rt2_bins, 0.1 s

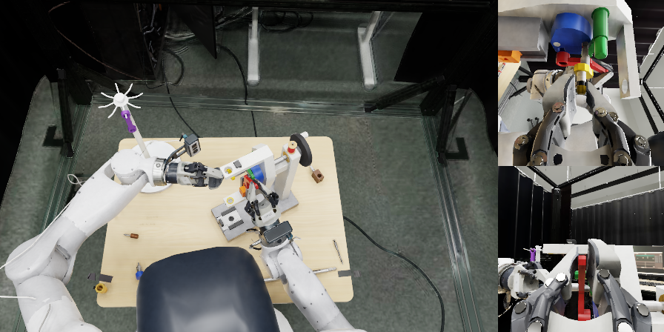R 403 -83 381, 58 31 75, 46 -89 1, 8. L 451 5 324, -7 -100 1, 6 0 100, 11. Camera 17 -44 1255, 44 -3 -90, -1 -100 2

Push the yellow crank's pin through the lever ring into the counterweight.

0 128 128 128 128 128 128 255 128 128 128 128 128 128 255
